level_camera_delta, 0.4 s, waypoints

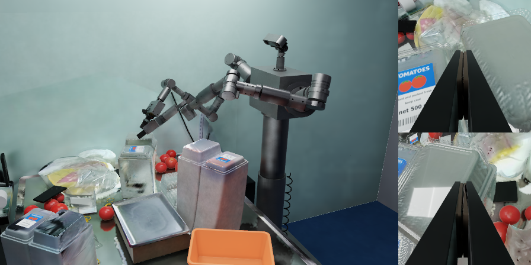R -313 671 1933, -51 71 -48, -42 28 86, 0. L -308 675 1801, -76 63 18, 27 6 96, 0. Camera 969, 0 34 94, 100 0 0

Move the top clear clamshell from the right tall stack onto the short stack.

R497517492500499500500 L497518509499500500500
